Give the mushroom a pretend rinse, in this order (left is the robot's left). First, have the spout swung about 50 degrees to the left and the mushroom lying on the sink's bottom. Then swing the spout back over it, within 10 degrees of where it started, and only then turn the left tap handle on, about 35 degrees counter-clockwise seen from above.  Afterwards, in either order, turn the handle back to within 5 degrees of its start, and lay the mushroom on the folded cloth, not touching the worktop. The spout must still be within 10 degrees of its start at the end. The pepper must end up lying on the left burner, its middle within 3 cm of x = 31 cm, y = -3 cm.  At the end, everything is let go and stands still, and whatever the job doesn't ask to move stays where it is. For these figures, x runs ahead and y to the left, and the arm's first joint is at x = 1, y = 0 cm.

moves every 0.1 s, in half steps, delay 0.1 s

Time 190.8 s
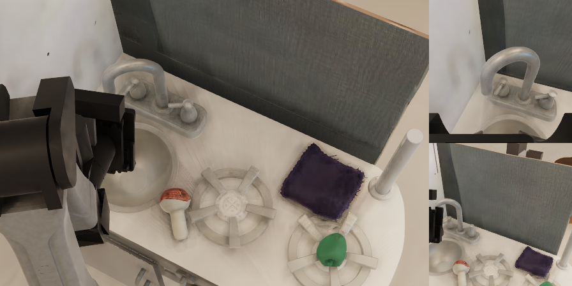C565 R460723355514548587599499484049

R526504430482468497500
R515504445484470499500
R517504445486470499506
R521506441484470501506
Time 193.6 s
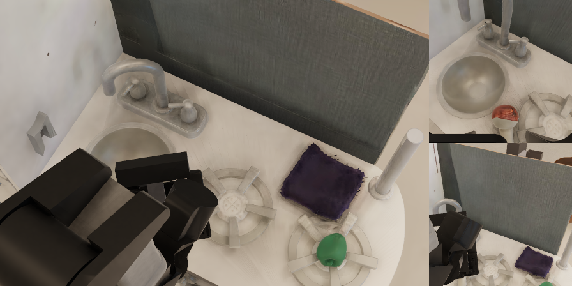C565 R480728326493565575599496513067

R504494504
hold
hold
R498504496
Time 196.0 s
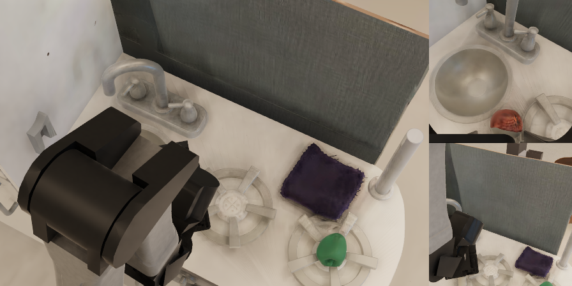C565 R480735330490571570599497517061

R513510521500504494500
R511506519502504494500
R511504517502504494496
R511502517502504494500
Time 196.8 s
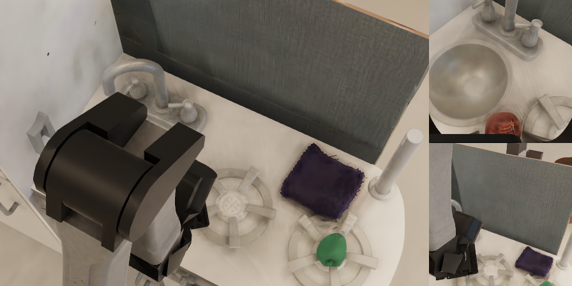C565 R480738331491574567598496517057

R509500514
R507500510
R509496512504502496500
R509496514504502496500
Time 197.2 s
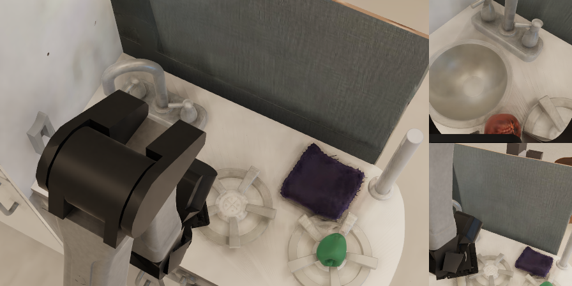C565 R480739331491574566598496517057

R509496514504502496500
R507496512
R504498506
hold
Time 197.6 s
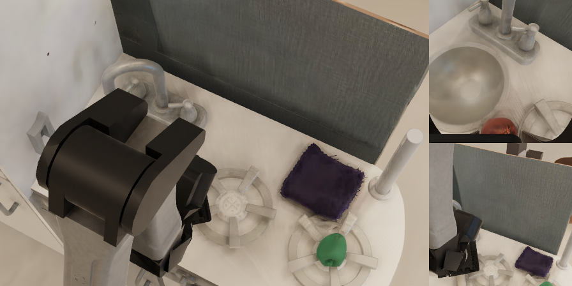C565 R482738333493574567598494516057

hold
hold
hold
R498500498500500500467
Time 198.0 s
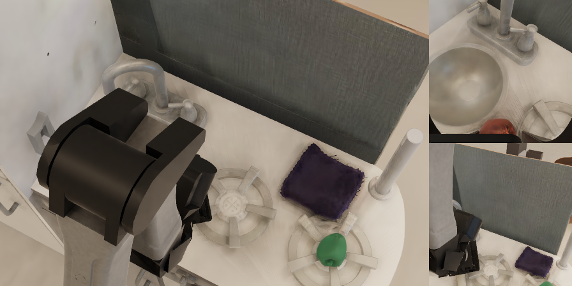C565 R482738333494573568599494516057

R498500498500500500467
R498500498500500500480
R498500498500500500489
R498500498500500500489
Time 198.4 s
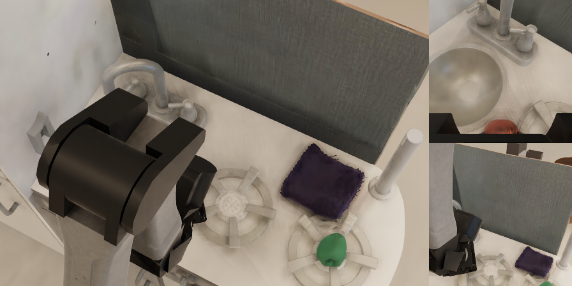C565 R482738333494573568599494516036

R498502496500500500489
R491488490492504504490
R485472483486510507490
R484454497488520507490
R485444511492528506490
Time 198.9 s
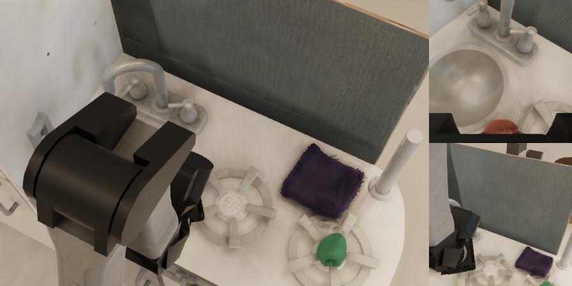C565 R481735334495574568599494514036

R481466519492538508490
R479484523490548509490
R477500525489552511490
R479506525490556509490
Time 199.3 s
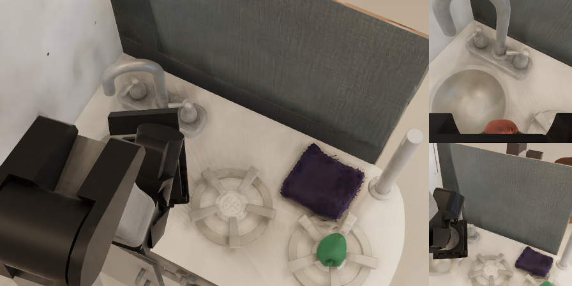C565 R476729339503574568600495501036

R483510525490558509490
R481516521486558509490
R479516525488554509490
R480514529492552508490
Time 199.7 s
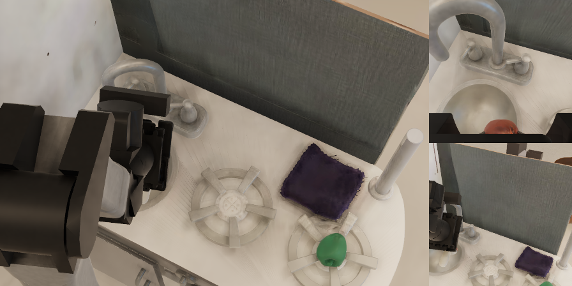C565 R471730346515575564598499479036

R479528527494542506490
R479542525496532506490
R487562511494522502490
R492564506496514502490
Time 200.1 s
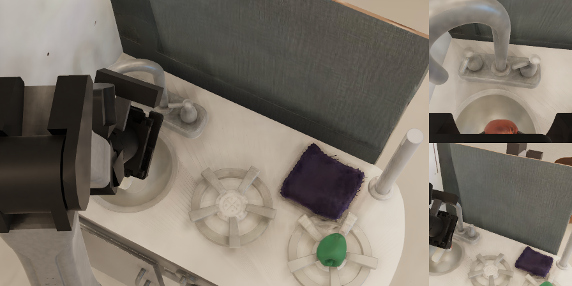C565 R466735351523577559593501463036

R495552512500508500490
R497538520506504500490
R497524526510502499490
R497518524508502502490
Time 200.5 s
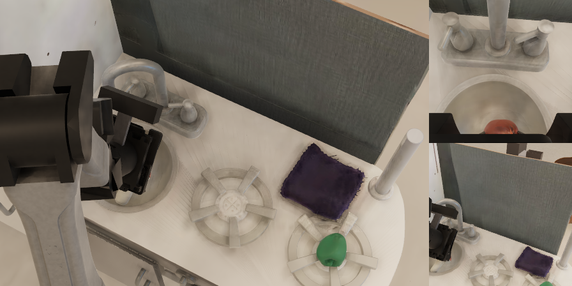C565 R465745349526580554591498459036

R499514518506502500490
R499512518
R499512514
R499514512
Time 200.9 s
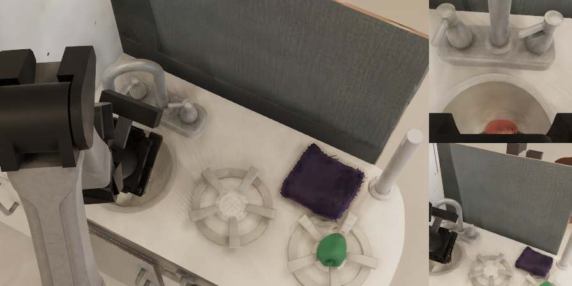C565 R465749350526579555591499459036

R498514508
R498514506
R498510506
R500506504
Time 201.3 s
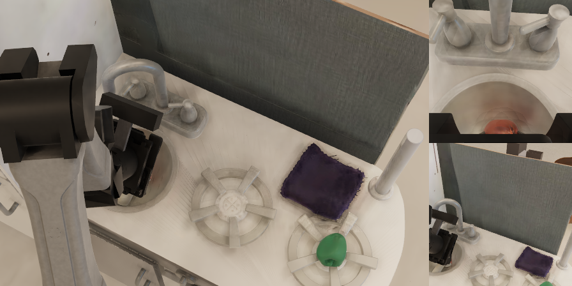C565 R465751351526578556591499459036

R500504502
hold
hold
hold
R500502502498498500507
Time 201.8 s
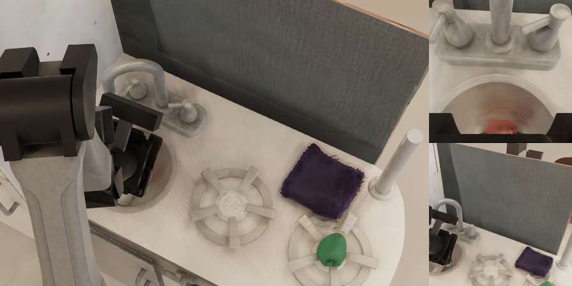C565 R464751351526578557591500458036

hold
R500500500498498500514
R500500500498498500510
R500484500502496498515
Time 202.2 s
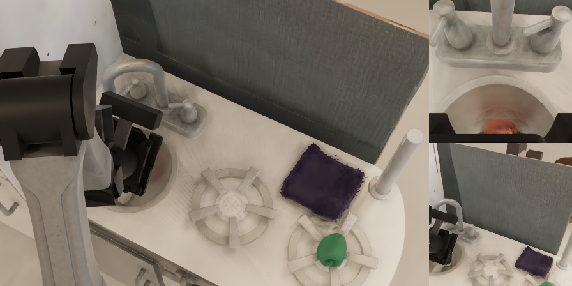C565 R464751352526578557591500458045

R500470500508496496507
R496440504520492493506
R493410512532488490500
R486386539546486490500
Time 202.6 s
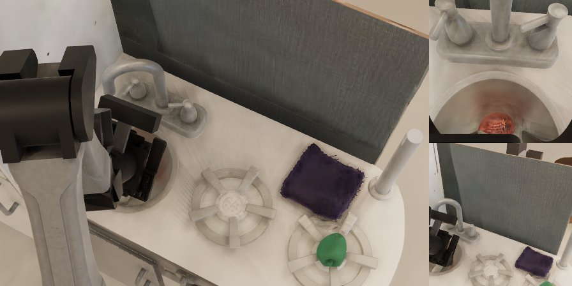C565 R464749349526577558592499460056

R479376563555484489500
R476382571560484491500
R474388570560484491500
R477398565556484493500
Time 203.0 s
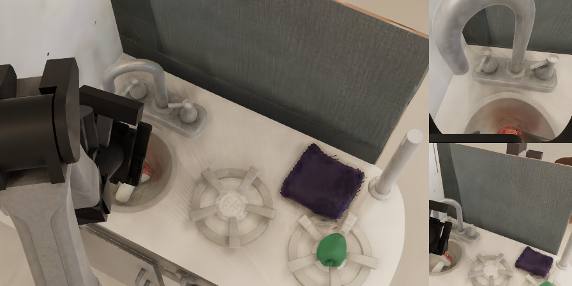C565 R460736355523562575595504468056

R477402563552484493500
R486420569542486494500
R490442569532488494500
R498462578522490497500
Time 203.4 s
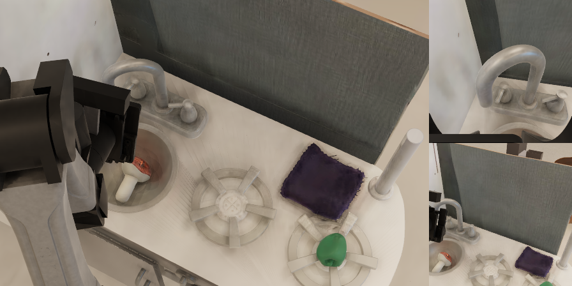C565 R458726364519545587597507475056

R507478586516492497500
R507484564510494499500
R510490538506496500500
R503498512
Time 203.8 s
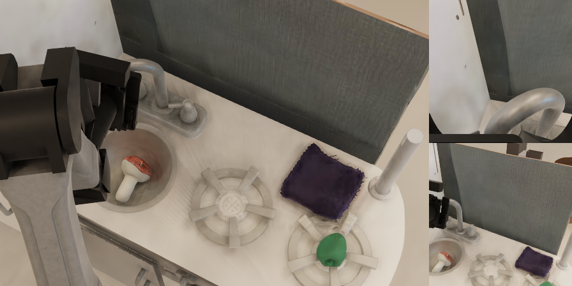C565 R459722377519536591597509477056

R500504504
R506504500
R512502497498496496500
R521502481496500494492
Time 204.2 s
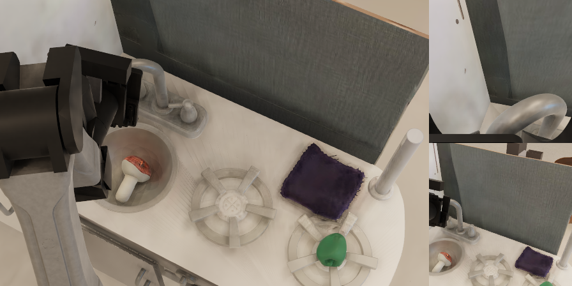C565 R459722378518536592597509477056

R526502465494502494492
R529500446490504493485
R535494438490506493489
R541484446493510490493
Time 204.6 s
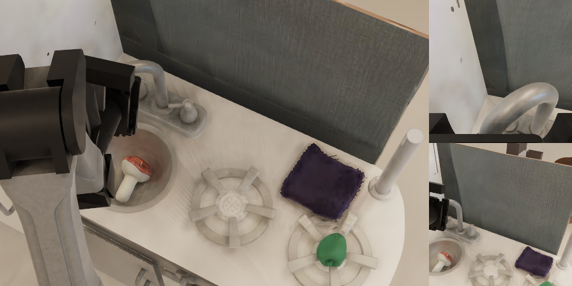C565 R459724373516539590598507479035

R548484463495514490505
R540484470497514490488
R543482472497514490490
R544482470497514490500
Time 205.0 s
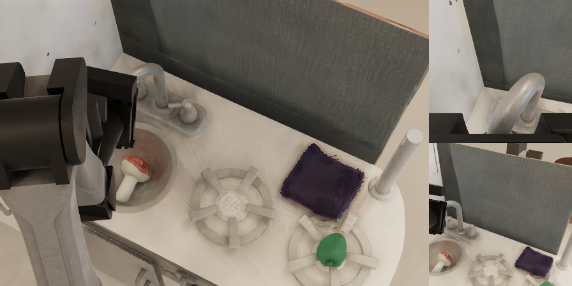C565 R462724368518542589597505478024

R541482472498512492500
R533484474498510492500
R529486472498508494500
R527488473498508494500
